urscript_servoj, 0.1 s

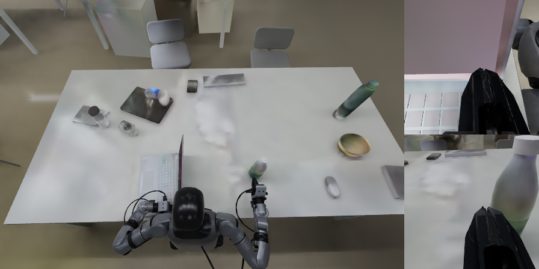R joints 48 -41 -40 -36 63 5 11, 212 -313 193, 99 1 -17, 1 -100 -1, 0. L joints 35 66 2 -26 -20 -19 -55, 96 108 61, 6 -87 -48, -100 -4 -5, 0. Camera -83 -29 1189, 50 -1 -87, -1 -100 1
servoj([0.8370, -0.7138, -0.6944, -0.6333, 1.0964, 0.0920, 0.1966]) # right
rq_move(255) # right
servoj([0.6164, 1.1473, 0.0397, -0.4578, -0.3564, -0.3323, -0.9533]) # left
rq_move(255) # left

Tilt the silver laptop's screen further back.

servoj([0.8461, -0.7157, -0.6375, -0.5927, 1.0449, 0.0729, 0.3354]) # right
servoj([0.5720, 1.1581, -0.0031, -0.5927, -0.3569, -0.2153, -0.9022]) # left
